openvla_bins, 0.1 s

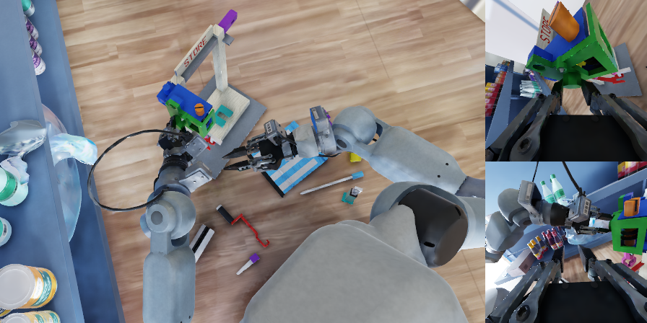R -34 3 1074, -96 26 10, -16 -80 57, 28. L -157 -94 1144, -6 -68 73, 59 57 58, 32. Camera 1433, 0 -27 -96

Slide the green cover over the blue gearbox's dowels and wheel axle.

128 128 128 128 128 128 73 128 128 128 128 128 128 112
